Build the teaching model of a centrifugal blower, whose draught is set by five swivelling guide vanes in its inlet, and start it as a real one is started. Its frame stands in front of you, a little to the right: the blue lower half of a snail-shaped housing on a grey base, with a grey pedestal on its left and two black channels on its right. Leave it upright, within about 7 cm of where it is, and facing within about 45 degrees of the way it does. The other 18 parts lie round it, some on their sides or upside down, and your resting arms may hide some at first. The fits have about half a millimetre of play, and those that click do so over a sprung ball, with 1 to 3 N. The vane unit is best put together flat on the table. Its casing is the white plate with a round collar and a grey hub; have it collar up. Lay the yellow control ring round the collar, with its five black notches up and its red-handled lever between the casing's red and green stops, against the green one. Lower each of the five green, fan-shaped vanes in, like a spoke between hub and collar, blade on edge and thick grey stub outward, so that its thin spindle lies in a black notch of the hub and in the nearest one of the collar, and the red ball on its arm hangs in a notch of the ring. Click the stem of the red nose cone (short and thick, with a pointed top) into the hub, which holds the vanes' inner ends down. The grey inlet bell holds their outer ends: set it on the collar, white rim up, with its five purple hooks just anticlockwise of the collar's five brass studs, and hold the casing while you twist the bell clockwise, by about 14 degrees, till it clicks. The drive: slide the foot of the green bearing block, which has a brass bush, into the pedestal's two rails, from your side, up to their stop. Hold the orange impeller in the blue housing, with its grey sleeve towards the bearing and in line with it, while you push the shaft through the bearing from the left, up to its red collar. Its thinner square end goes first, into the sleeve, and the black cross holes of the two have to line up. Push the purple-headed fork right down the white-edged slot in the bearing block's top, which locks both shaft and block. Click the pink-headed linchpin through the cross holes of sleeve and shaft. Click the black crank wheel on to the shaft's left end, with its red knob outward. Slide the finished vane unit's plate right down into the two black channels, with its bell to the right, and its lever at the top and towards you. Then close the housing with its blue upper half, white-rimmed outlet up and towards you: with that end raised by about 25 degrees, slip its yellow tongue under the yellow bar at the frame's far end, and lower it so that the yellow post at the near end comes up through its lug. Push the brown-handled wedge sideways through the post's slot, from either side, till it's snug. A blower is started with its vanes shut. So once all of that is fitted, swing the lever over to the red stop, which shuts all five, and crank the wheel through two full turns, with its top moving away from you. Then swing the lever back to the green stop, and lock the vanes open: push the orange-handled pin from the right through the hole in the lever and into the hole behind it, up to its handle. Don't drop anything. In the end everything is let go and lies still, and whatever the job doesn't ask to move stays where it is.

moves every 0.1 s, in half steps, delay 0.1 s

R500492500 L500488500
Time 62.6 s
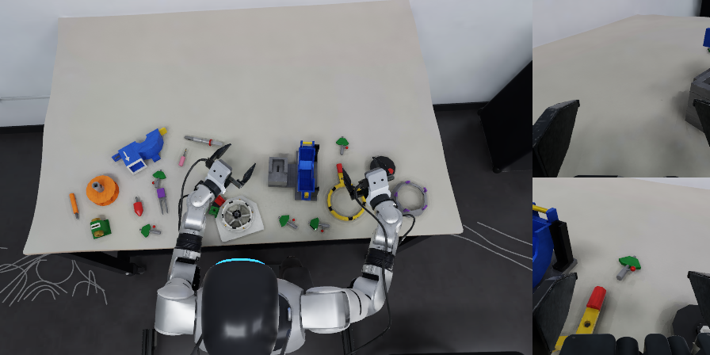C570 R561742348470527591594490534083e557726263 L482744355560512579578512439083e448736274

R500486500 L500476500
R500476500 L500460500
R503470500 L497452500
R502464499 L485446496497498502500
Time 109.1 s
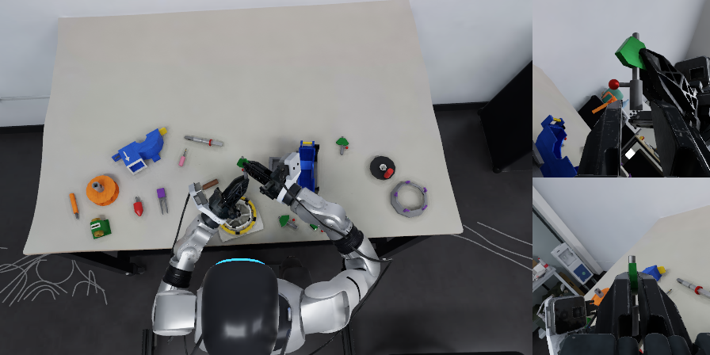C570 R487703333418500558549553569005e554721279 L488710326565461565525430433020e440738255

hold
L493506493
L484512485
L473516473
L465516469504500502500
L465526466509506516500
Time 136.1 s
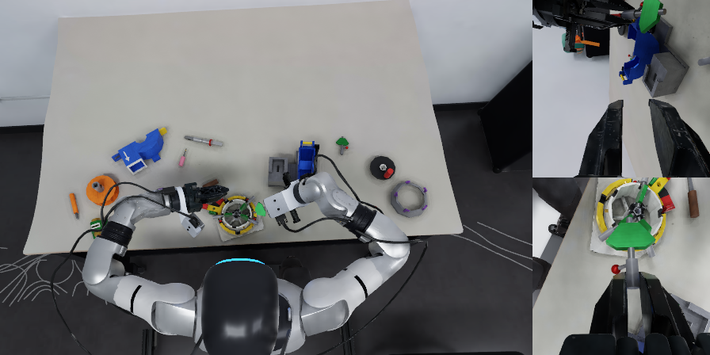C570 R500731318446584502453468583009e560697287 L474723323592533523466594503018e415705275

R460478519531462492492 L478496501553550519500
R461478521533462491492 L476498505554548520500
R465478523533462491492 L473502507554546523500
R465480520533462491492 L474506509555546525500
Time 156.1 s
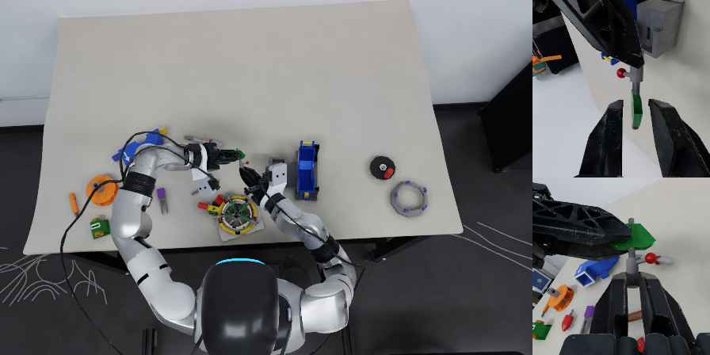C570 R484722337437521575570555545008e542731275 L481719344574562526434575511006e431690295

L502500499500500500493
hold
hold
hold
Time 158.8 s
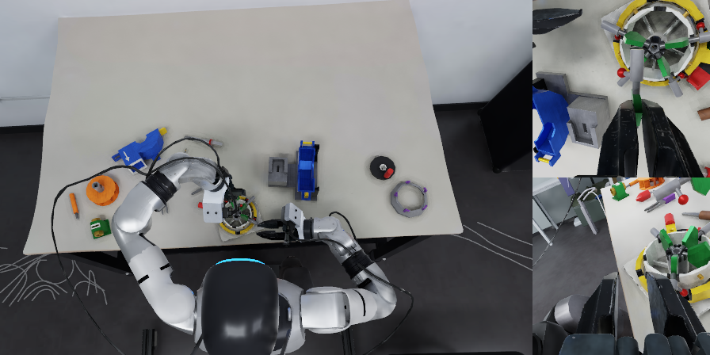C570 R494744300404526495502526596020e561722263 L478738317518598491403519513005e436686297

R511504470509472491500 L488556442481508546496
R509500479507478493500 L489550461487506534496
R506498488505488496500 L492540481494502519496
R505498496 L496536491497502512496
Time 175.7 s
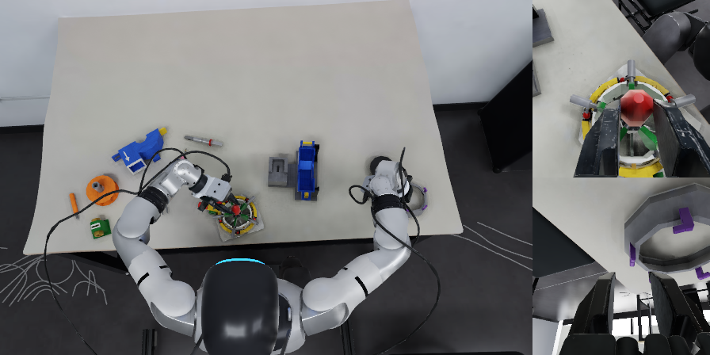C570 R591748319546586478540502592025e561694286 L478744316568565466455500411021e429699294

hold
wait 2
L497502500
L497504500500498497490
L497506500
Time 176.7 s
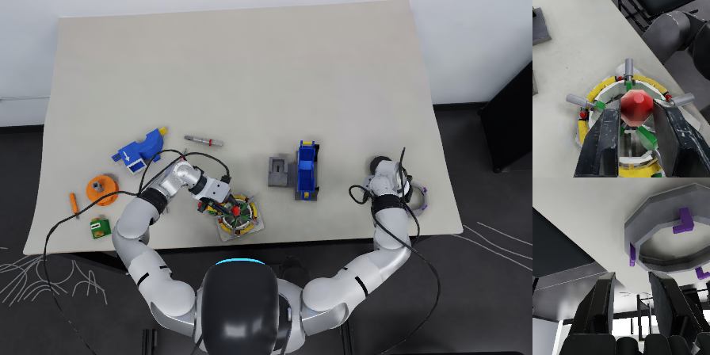C570 R591748319546586478540502592025e561694286 L478745316569564466455501411021e429700293

L502510499
L502512499
L502514499
L500516497
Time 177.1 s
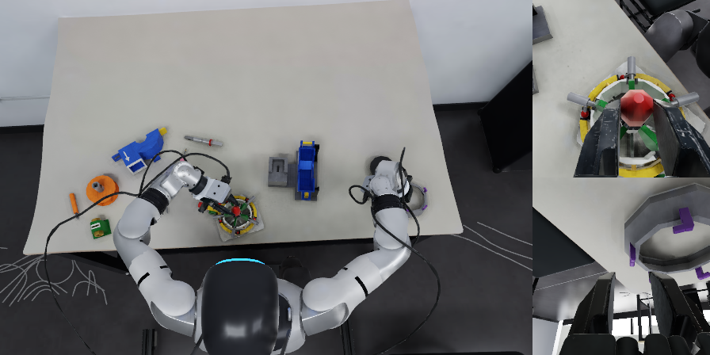C570 R591748319546586478540502592025e561694286 L478746316569564466455501410021e429701293

L500518497
L500516497
L500518497
L500520497
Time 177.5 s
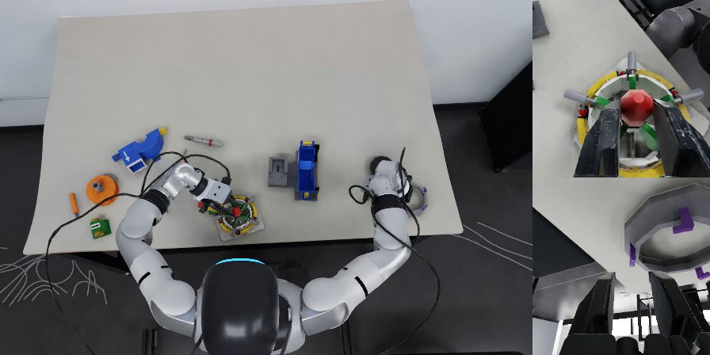C570 R591748319546586478540502592025e561694286 L478748316569564466455501411021e430702294

L500520497
L499514498
L500510497
L500510497e502496503
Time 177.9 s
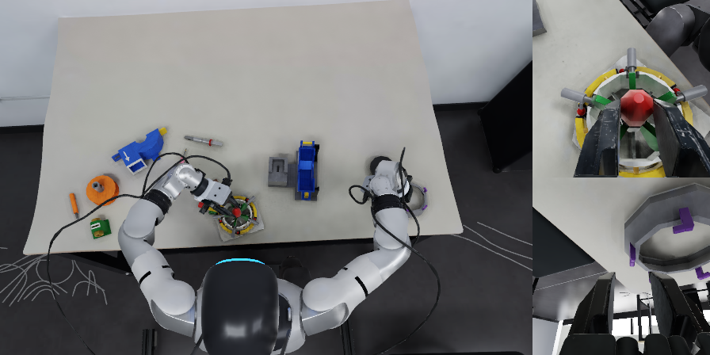C570 R591748319546586478540502592025e561694286 L478749316569564466454502411021e431703294

L500510497
L499510498
L500510497
L500510497
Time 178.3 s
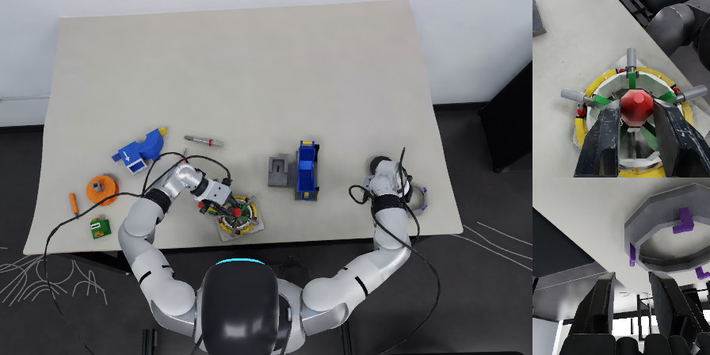C570 R591748319546586478540502592025e561694286 L478749316569564466454502411021e431702294

L500510497
L500500500500500500490
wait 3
R508512497 L500502500500500500514
R515524494 L500502500500500500511
R518530494 L491492504500500500508
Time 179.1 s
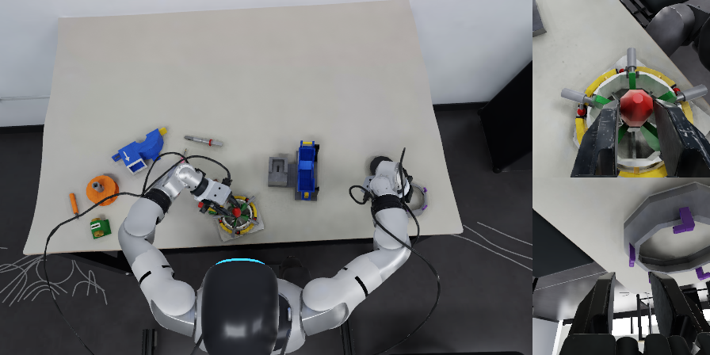C570 R592750319547586478540501592025e561695286 L478749316569564466454502411032e431702294

R515528497 L485486506
R512524496 L481482508
R509514496 L490484510
R503506498 L491484509
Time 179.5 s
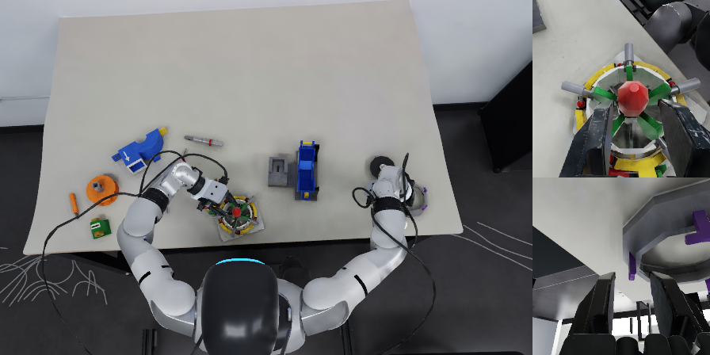C570 R595754318547586478540501592025e561698286 L476748317568564465454501411032e431701294

L491484509
L491484509
L490484510
L487484509
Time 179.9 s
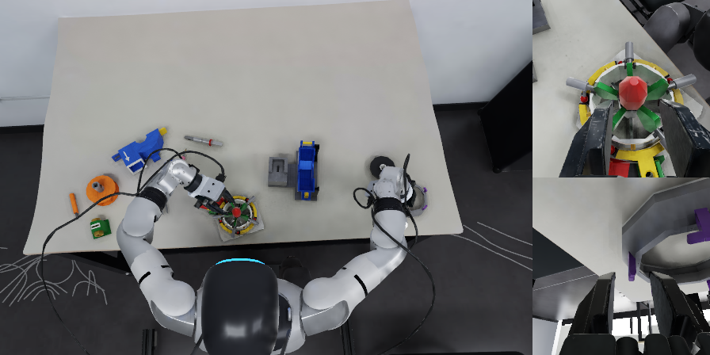C570 R595754318547586479540501592025e561698286 L474746318568564465454501411032e431701294

L491486509
L496490505
L501492504
L501494502
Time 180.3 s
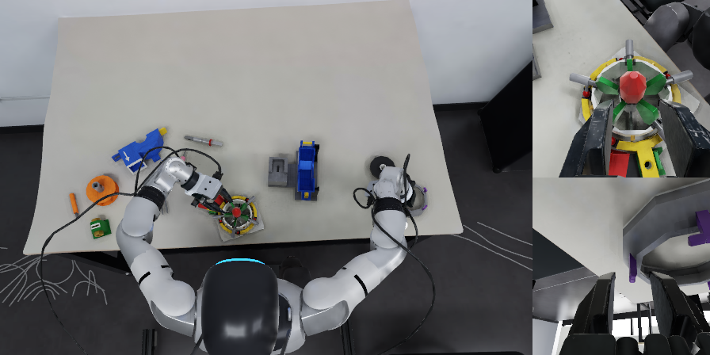C570 R595754318546586478540501592025e561698286 L473745319568564466454501411032e430701294

L500494503
L500494503
L501496502
L501496502
hold
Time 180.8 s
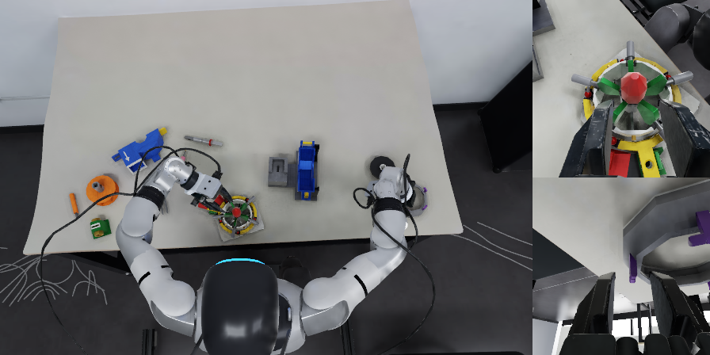C570 R595754318546586478540501592025e561698286 L473745319569564466454502411032e430700294

hold
hold
hold
R500500500502500499474
R500502500502500499474
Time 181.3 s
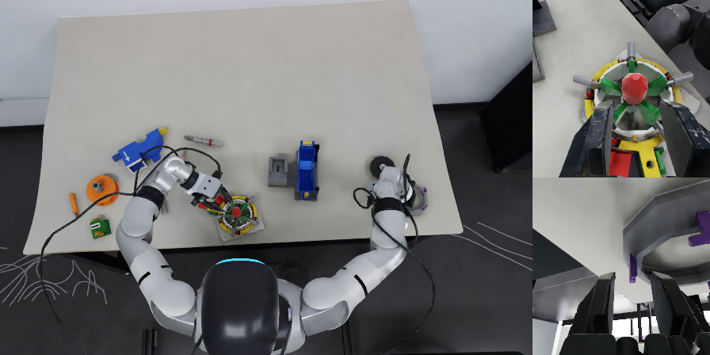C570 R595754318546586479540501592013e561698286 L473744319569564466454502411032e430700294

R500500500502500499487
R503500500502500499495
R503500500500500500495
R503500500500500500495
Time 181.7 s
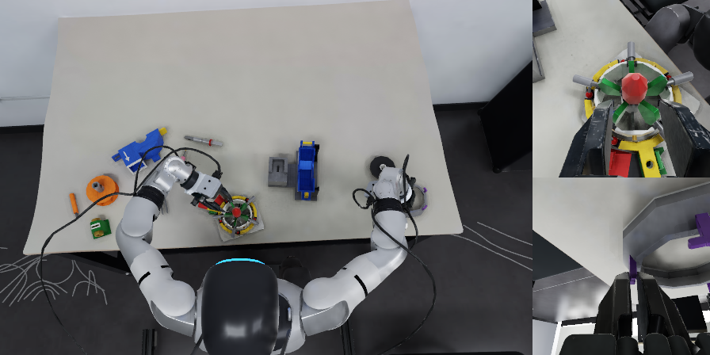C570 R595754318547586479540501592005e561698286 L473744319569564466454502411032e430700294

hold
hold
hold
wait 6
R498486501 L500488500498496497487
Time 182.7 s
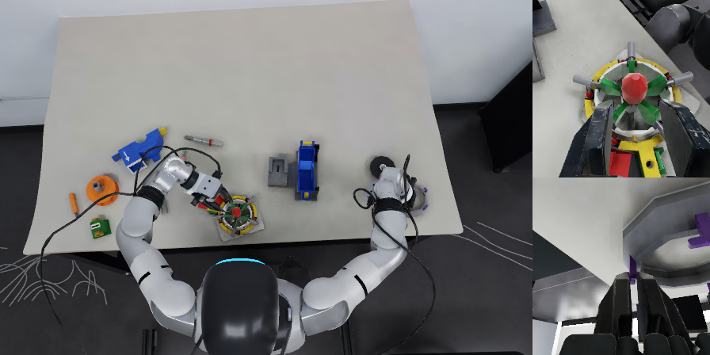C570 R595754318546586479540501592005e561697286 L473744319569564466455502411029e430700294

R498474501 L498478501495494494487
R493456497502500503495 L498462501493490490492
R488446494504500505495 L501454502491488487500
R463434487508498519495 L500444503488484484500
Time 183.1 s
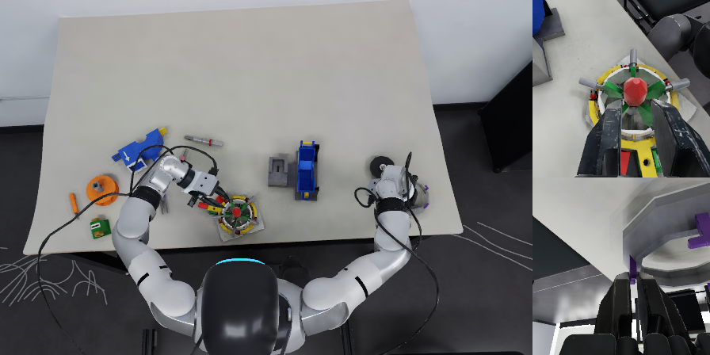C570 R595748318545587480540500592005e563693283 L472739320574560469460501408019e428698293

R431434486515494534495 L504442502489482481500
R406432479522492551495 L500438503488480479500
R384434483526490560495 L501438502488480479500
R371436489528488566495 L502438503485478479500
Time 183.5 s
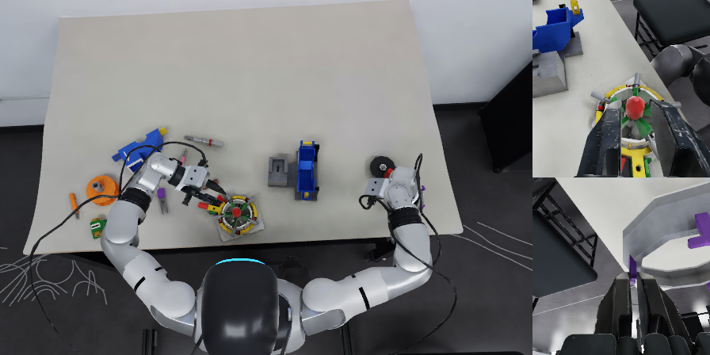C570 R583736313524597491538499593005e568684273 L471729320583549474471498404019e424695289

R367438493529486568495 L501438504485478479500
R361440499530484569495 L504440505485478476500
R360440500529484571495 L502440506485478476500
R358446502530484572495 L502442506485478476500
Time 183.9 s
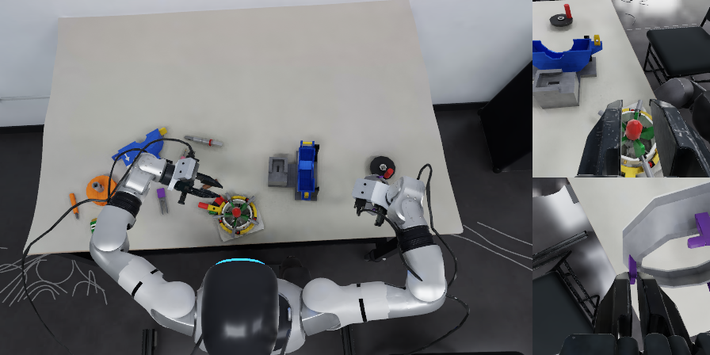C570 R561726312484598508532498595005e569677262 L471718321592536483485493401019e420691285

R362446504530486572495 L501442504486476478500
R361448506531488574495 L499446506486476478500
R358452509530486575495 L501448504485478476500
R362456511530488575495 L502452506485478476500
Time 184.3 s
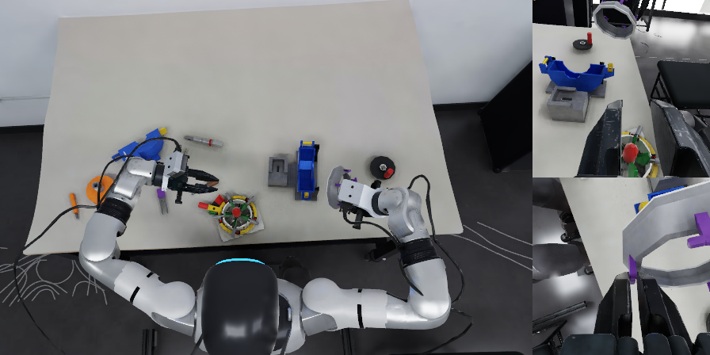C570 R539718313445580522527493596005e569675258 L470709322597523495498486401019e417689281

R365458514528488573495 L501456504485478476500
R367462517528490573495 L504466505488480479500
R369464521530490572495 L506472505487482482500
R372468524531490574495 L511478505489486485500
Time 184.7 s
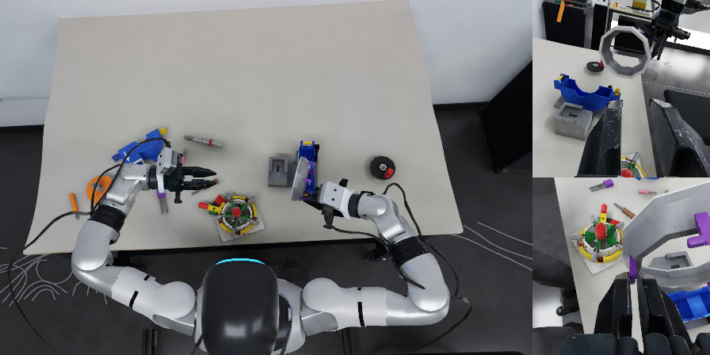C570 R515714316416546528525488596005e569679263 L470702324599511507509478403019e415687277

R375468529531490574495 L515484504491488487500
R391476530530492565495 L518492504494494492500
R409482534528496556495 L518496504496496495500
R429488532524498544495 L517500503
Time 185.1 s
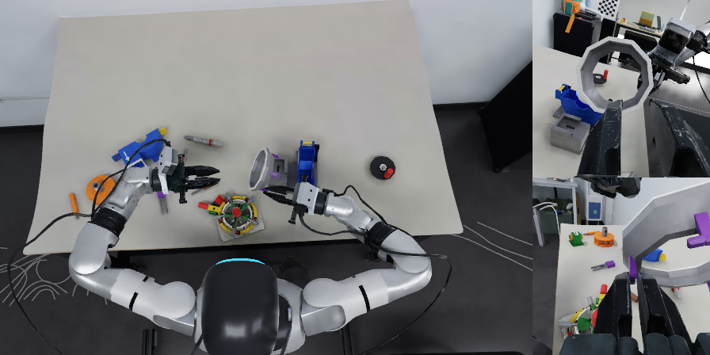C570 R494711321404504527526484595005e567694277 L473700324599506511512474404019e415687276

R442490529521498536495 L518500502
R459492522517498527495 L516500501
R471492521515500521495 L513500501e501516504
R488490514509500513495 L508498501e498514501
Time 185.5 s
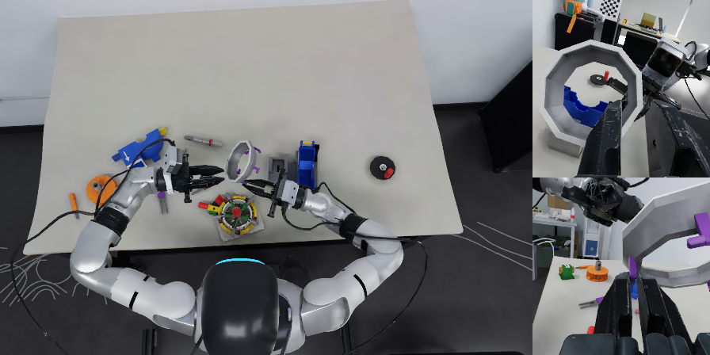C570 R484712326404484524527480594005e559706285 L475700324599506512513472405019e415688277

R496488505506500508495 L506498501
R502488499 L503496500
R498486497
R496486495
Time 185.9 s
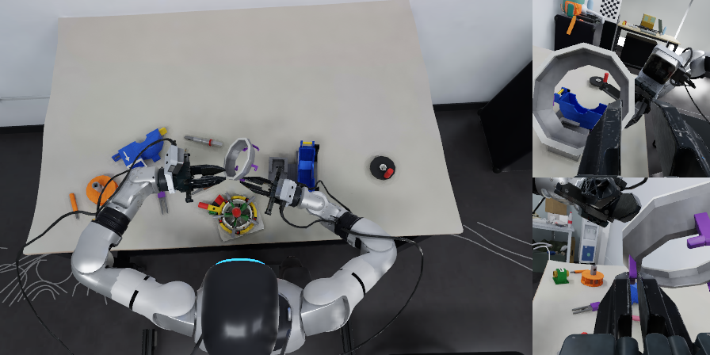C570 R484712326405482524528479594005e558708286 L476700324599506512513473404019e415689277

R496486495
R496488495
R499494498
hold
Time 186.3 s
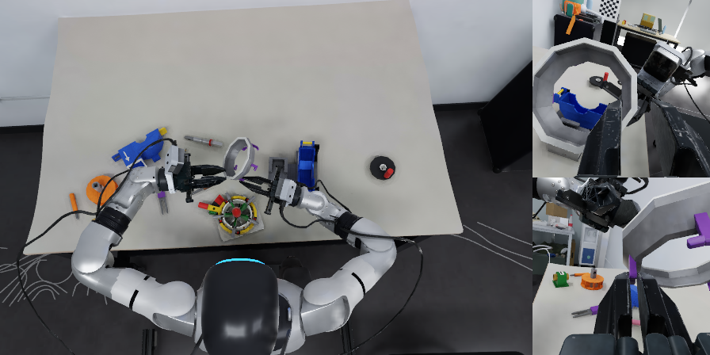C570 R484711326405481523527478594005e558708286 L476700324599506512513473404019e415689277

hold
hold
hold
L513502501
L523502501
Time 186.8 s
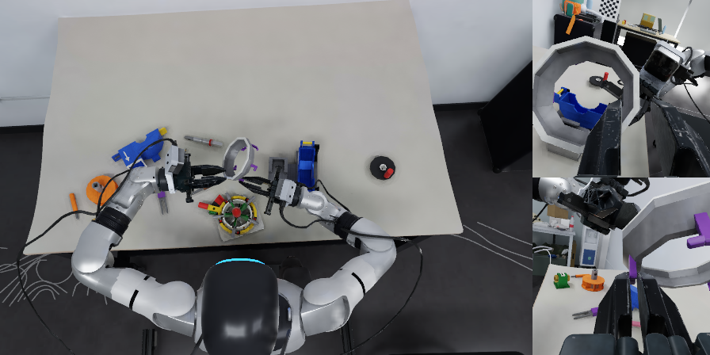C570 R484711326405481523527478594005e558708286 L476700325599506512513473405019e415689278

L527502500
L517498500
L516498501503498498500
L516496501
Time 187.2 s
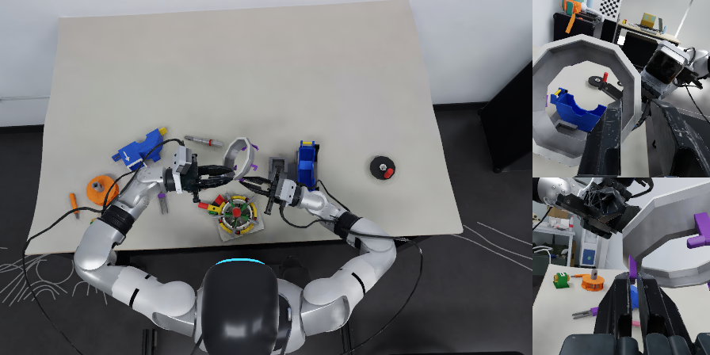C570 R484711326405481523527478594005e558708286 L480701325599506512513473405019e416690279

L517496500
L517498500
L517498500
L513496501e501514504
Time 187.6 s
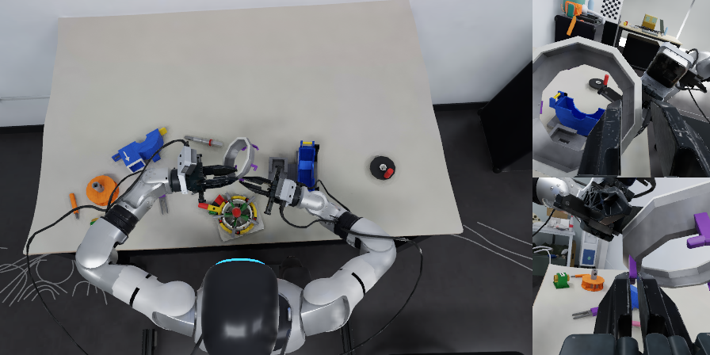C570 R484711326405481523527478594005e558708286 L483701325599505513514473405019e416691280

L507496500e501514502
hold
L500492500
hold
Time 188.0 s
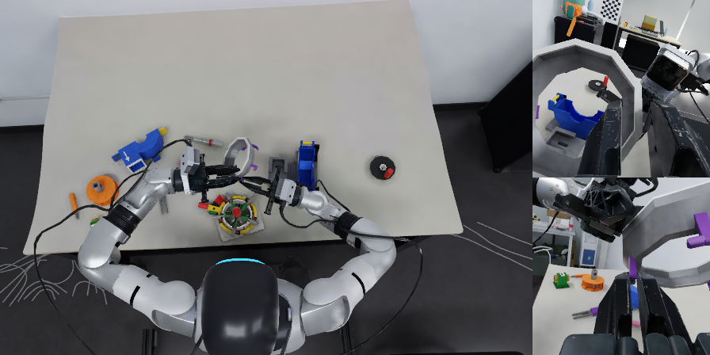C570 R484711326405481523527478594005e558708286 L484701325599505513514474405019e416692280

hold
hold
L502498499500500500481
L500500500500500500481
